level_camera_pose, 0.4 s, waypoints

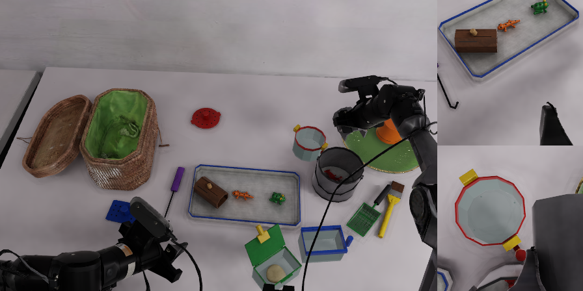R 332 799 700, -11 88 47, 97 1 22, 56. L -85 750 359, 53 64 56, 73 0 -69, 35. Camera 957, 0 78 62, 100 0 0
R583700425489588547597501522056 L479687340553564556573500431035

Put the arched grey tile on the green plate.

R601707437498588548600501501015 L479687340553564556573500431033
